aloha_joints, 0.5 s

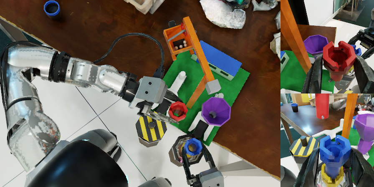R joints -10 -70 57 5 56 -50 30, 224 -109 103, 53 85 -7, 85 -53 -1, 40. L joints -43 64 -53 -29 -61 6 -11, 250 -22 184, 32 -91 -25, -94 -34 0, 40. Camera 82 -61 987, 18 16 -97, 66 -75 0
[-0.747, 1.116, -0.929, -0.506, -1.068, 0.106, -0.197, 0.52, -0.172, -1.214, 0.992, 0.079, 0.981, -0.872, 0.518, 0.52]

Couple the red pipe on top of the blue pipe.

[-0.918, 0.739, -1.045, -0.591, -1.088, 0.379, 0.202, 0.00, -0.172, -1.214, 0.992, 0.079, 0.981, -0.872, 0.518, 0.00]
